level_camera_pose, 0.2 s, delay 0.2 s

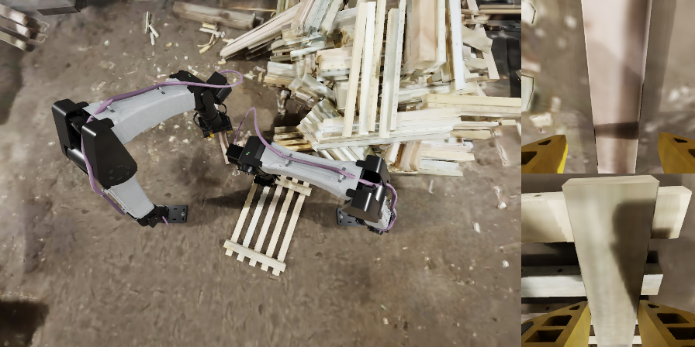R 39 569 77, 23 97 -10, 36 1 93, 30. L -174 574 267, -1 100 -3, 96 2 30, 58. Camera 606, -1 99 16, 100 1 0
R510642269523597490536501593030 L457644317499600497596502530058

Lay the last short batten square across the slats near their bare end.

R510644269523597490536501593016 L457647317500600499595501530058
